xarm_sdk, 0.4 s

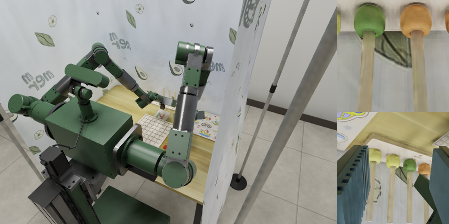R 480 -189 126, 59 39 -70, -55 84 0, 33. L 605 -18 79, 71 2 -70, -2 100 0, 71. Camera -395 -529 997, 66 34 -67, 46 -89 0
right.set_servo_cartesian([480.0, -189.4, 126.2, -179.6, 45.2, -146.4])
right.set_gripper_position(322)
left.set_servo_cartesian([604.7, -17.9, 78.5, 179.6, 45.5, -179.0])
left.set_gripper_position(697)

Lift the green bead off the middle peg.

right.set_servo_cartesian([480.1, -189.6, 126.2, -179.7, 45.2, -146.4])
right.set_gripper_position(320)
left.set_servo_cartesian([613.7, -31.3, 62.9, 179.6, 45.2, -178.8])
left.set_gripper_position(685)
